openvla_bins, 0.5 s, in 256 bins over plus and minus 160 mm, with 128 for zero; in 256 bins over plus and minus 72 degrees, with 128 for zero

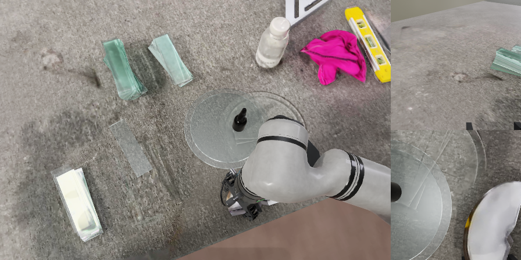R 89 146 681, -3 36 93, 58 77 -28, 58. L -423 28 596, 30 -49 82, 92 37 -11, 62. Camera 705, 1 -36 -93

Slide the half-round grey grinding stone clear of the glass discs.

170 101 139 128 128 128 234 128 128 128 128 128 128 255
